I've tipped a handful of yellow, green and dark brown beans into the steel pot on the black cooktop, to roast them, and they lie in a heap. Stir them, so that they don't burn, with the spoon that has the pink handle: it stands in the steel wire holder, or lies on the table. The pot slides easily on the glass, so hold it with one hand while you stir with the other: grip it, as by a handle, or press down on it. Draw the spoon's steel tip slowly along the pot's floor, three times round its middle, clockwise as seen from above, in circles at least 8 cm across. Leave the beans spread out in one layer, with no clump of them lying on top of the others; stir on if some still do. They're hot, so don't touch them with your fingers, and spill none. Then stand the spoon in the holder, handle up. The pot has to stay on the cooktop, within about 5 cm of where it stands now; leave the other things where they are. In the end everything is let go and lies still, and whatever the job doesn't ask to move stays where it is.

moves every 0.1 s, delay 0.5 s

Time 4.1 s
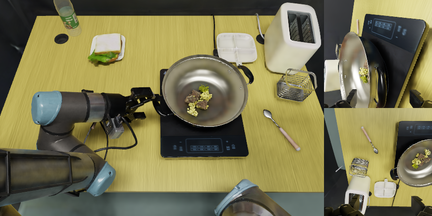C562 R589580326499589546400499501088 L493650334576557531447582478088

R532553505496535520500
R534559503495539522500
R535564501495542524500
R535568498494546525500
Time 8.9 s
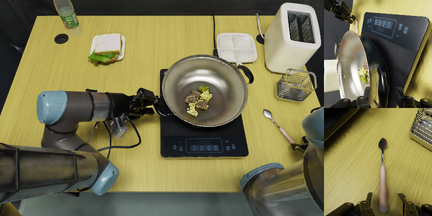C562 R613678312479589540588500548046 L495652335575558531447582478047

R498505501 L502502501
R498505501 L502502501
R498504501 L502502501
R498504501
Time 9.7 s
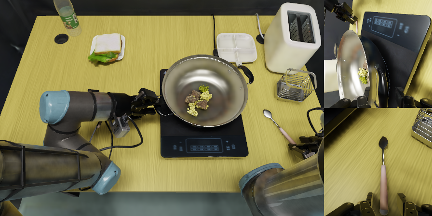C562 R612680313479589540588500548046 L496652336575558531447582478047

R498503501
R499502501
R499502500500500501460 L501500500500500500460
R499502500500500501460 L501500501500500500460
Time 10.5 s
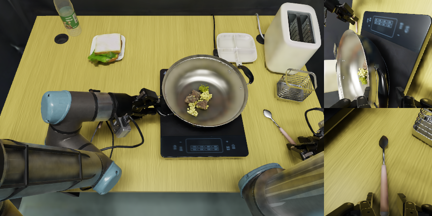C562 R612682314479589540588500548046 L497653336575558531447582478047

R500500500499500500486 L500500500500500500482
R500500500499500500486 L500500500500500500482
R500494500499500500486
R500488500
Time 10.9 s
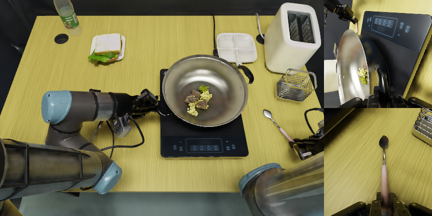C562 R611682314478589540588500548014 L497653336575558531447582478019

R500482500
R501478500
R501476500
R501475500
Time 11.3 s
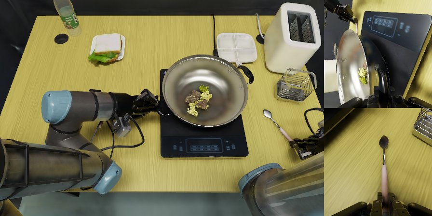C562 R611682314478589540588500548014 L497653336575558531447582478019

R501474500
R501475500
R501475500
R501475500
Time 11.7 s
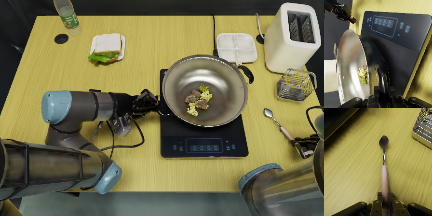C562 R611678314478589539588500548014 L497653336575558531447582478019

R501474501
R501474501
R501474500
R501474500
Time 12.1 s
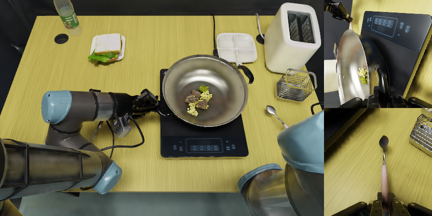C562 R611672314478589539588501548014 L497653336575558531447582478019

R501474500
R501474500
R501474500
R501474500
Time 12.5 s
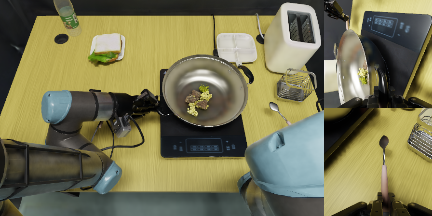C562 R611666314478589539588500548014 L497653336575558531447582478019

R501474500
R501474500
R501474500
R501478500
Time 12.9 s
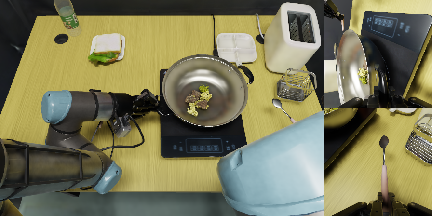C562 R611660314478589539588501548014 L497653336575558531447582478019

R501484500
R501490500
R501494500
R501497500
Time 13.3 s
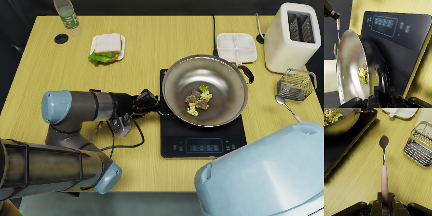C562 R611654314478589539588501548014 L497653336575558531447582478019

R501498500
hold
hold
hold
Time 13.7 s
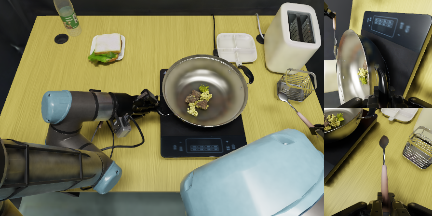C562 R611651314478589539588501548014 L497653336575558531447582478019

hold
hold
R499500501
R497497503498500502490
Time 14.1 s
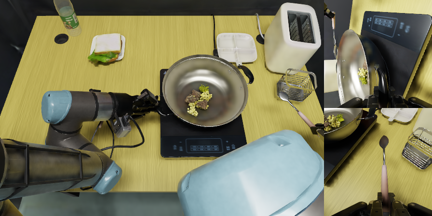C562 R611650314478589539588500548014 L497653336575558531447582478019

R492493506495500505490
R487487510492500507490
R482481514487500510490
R476475519483500511490
R470470523479500512490
R464466527475500511490
R457462530471500509490
R451460532467500506490
R444458534465500503490
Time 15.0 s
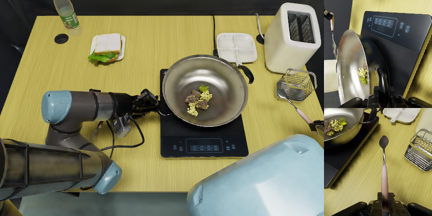C562 R608647316473590533588509547014 L497653336575558531447582478019

R438457534463500499490
R432456534462500494490
R426456533463499489490
R421457531464498484490
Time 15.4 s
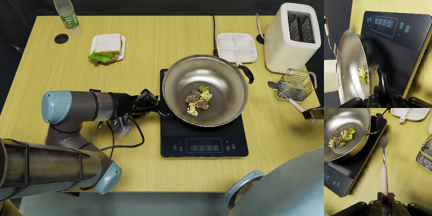C562 R599638323464592513586527543014 L497653336575558531447582478019

R417458527467497480490
R414460523470496476490
R413463519474495474490
R414466514478495472490
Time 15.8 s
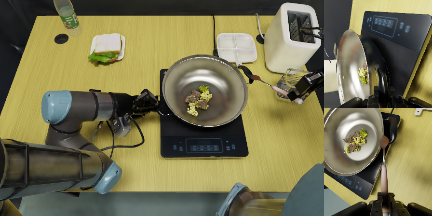C562 R585628331464592484586539533014 L497653336575558531447582478019

R417469509482494472490
R422473505486494473490
R430476502490494475490
R439480499493495478490
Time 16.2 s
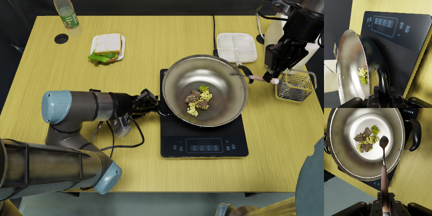C562 R565618338480589458591532525014 L497653336575558531447582478019

R450485498495495482490
R464489498497496486490
R477493498498498491490
R487496499499499495490
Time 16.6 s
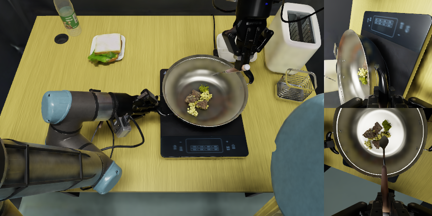C562 R546611341502583445595515526014 L497653336575558531447582478019

R493498499
R497499499
hold
hold
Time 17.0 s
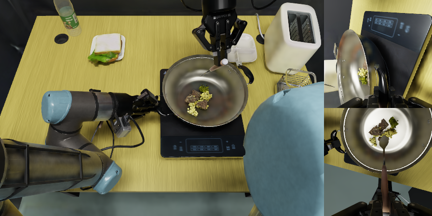C562 R534608340516580442596502529014 L497653336575558531447582478019

hold
hold
hold
R500506500
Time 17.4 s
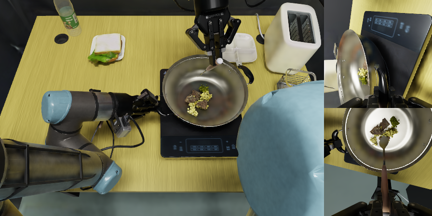C562 R533607340518579442596500530014 L497653336575558531447582478019

R500512500
R501518500
R501522500
R501524500
R501525500
R501525500
R501525500
R502525500
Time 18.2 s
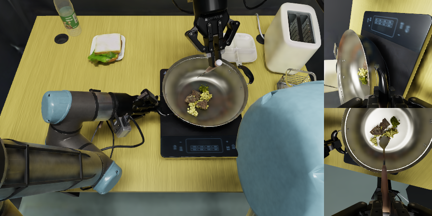C562 R533610340518579442596500530014 L497653336575558531447582478019

R502525499
R502526499
R502526499
R502526499
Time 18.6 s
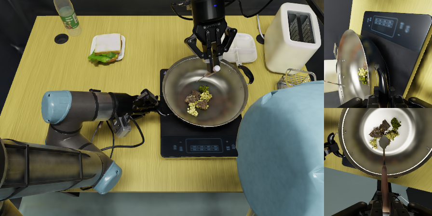C562 R533615340518579442595500530014 L497653336575558531447582478019

R503526499
R503526499
R503525499
R506522498
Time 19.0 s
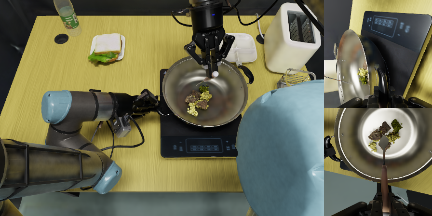C562 R533621340518579442595500530014 L497653336575558531447582478019

R510518496
R515513494
R519508492
R521504490
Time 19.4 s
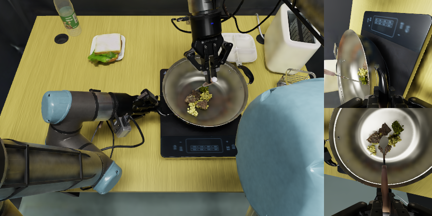C562 R534627340518579442595500530014 L497653336575558531447582478019

R522501490
R523500489
R523500489
R523500490
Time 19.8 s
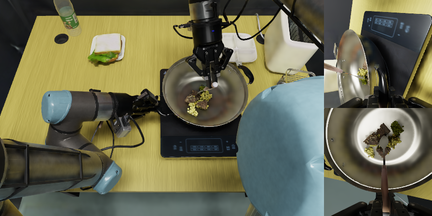C562 R536632339518579442595500530014 L497653336575558531447582478019

R516500491
R510500493
R499500495
R490500497
